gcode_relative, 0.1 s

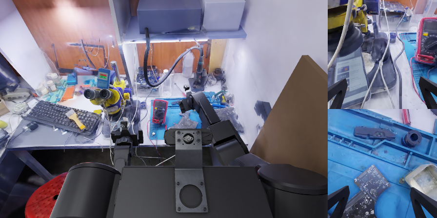R 638 -76 68, 48 15 -87, 36 -93 3, 85. L 448 232 107, 95 2 -32, 2 -100 0, 99. Camera -126 40 865, 69 2 -73, 1 -100 -2

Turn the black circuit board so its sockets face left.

T1 G91 G1 X1.1 Y3.4 Z-2.0 A-0.2 B0.2 C0.8 S85.2
